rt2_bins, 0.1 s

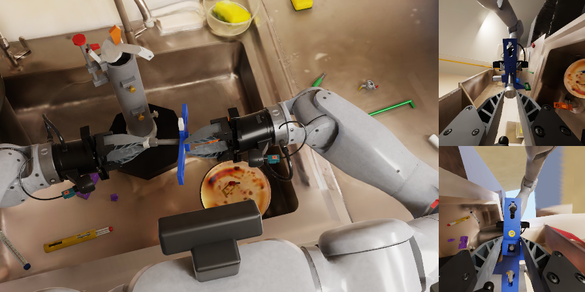R 302 -5 353, -4 100 -1, 18 1 98, 30. L 336 83 347, 6 -100 1, -18 -2 -98, 20. Camera -71 19 1115, 43 -9 -90, -21 -98 0

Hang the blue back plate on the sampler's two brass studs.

0 128 128 128 128 128 128 255 128 127 128 128 128 128 255
